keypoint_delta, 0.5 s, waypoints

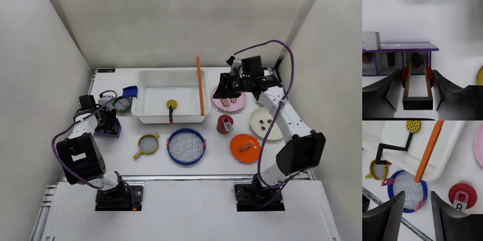R 162 704 560, -56 66 50, 83 41 38, 39. L -346 882 508, 11 84 53, 99 -7 -10, 43. Camera 959, 0 85 52, 100 0 0

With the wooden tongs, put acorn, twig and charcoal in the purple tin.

R500500500 L500502500492501503505499501
